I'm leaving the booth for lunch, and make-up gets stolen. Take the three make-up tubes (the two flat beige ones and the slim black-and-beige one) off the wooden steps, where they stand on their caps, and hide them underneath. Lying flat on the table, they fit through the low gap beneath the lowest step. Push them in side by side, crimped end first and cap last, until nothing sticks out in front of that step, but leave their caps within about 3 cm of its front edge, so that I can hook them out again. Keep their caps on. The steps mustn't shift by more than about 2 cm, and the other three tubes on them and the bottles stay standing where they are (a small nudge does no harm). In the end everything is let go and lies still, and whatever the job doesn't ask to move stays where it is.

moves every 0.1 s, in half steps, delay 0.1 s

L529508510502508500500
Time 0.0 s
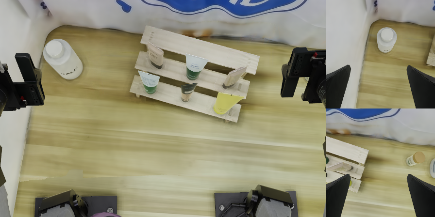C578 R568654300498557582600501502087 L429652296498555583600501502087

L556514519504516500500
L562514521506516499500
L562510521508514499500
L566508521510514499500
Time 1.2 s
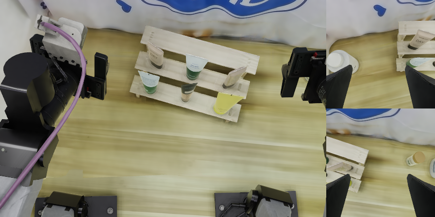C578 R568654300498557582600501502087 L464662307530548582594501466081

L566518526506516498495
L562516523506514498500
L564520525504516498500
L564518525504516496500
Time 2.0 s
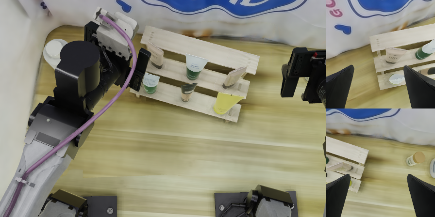C578 R568654300498557582600501502087 L483668314544544578587501450077

L537506513504510496500
L533508509502510498500
L529506506500510498500
L527502506502508498500
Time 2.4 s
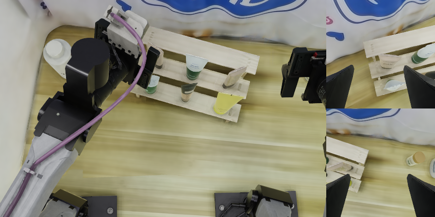C578 R568654300498557582600501502087 L488669316548543576585501447077

L527498506504508496500
L527496506504508496500
L525500506502508496500
L520500504502508498500
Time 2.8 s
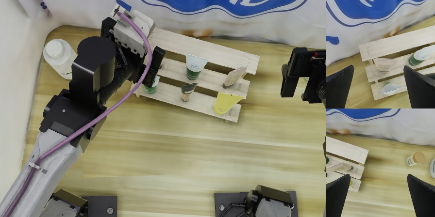C578 R568654300498557582600501502087 L491670317550542576583501445077

L516496503502506498500
L512492503
L510492503
L510492503
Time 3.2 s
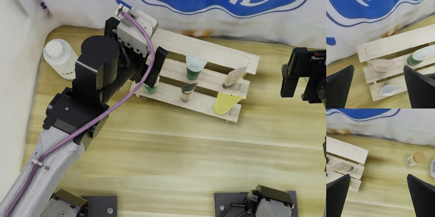C578 R568654300498557582600501502087 L491671317551543575583500444077

L508490503
L508492501
L506494501
L504492502
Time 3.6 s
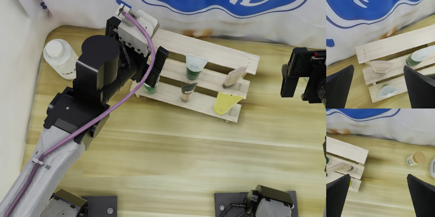C578 R568654300498557582600501502087 L492670317552542574582500443077

L500494502
L500494502
L500494502
L498494502
L498494502
L500494502
L500494502
L500494502
L498494502
L505510508496500502500
L509526513492502505500
L511538515489502507500
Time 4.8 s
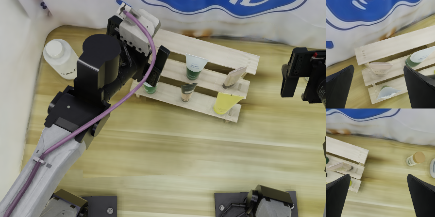C578 R568654300498557582600501502087 L493671318552543574582500442077

L511540509489502509500
L511530507491504507500
L506516503494502504500
L504514502496502504500
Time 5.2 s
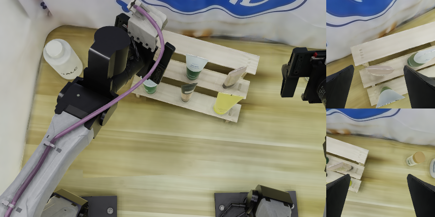C578 R568654300498557582600501502087 L495677320551549571581499441077

L504514502496502504500
L504518502494502504500
L504520502492502505500
L506520501492502505500
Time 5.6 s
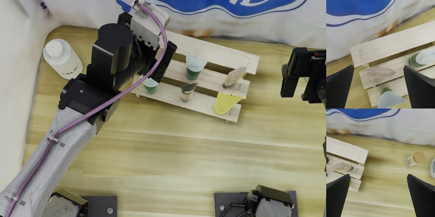C578 R568654300498557582600501502087 L495679321551551569581499441077

L506516501494502504500
L504512500
L502508498
L502504496
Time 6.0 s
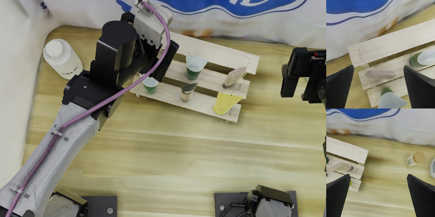C578 R568654300498557582600501502087 L496681322551552568580499441077

L502502496
L502504496
hold
hold
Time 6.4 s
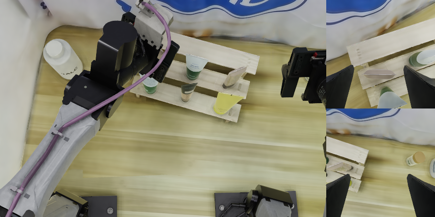C578 R568654300498557582600501502087 L496681321551553568580499440077

hold
L498500500500500500460
L498500500500500500460
L498500500500500500475
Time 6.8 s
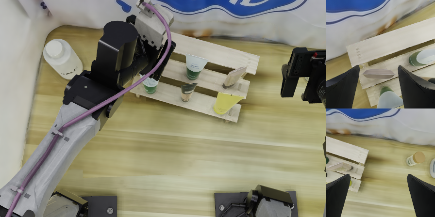C578 R568654300498557582600501502087 L496681321551553568580500440042

L498500500500500500492
L498500500500500500493
L498500500500500500493
L500500500500500500504
L500482500
L500464500
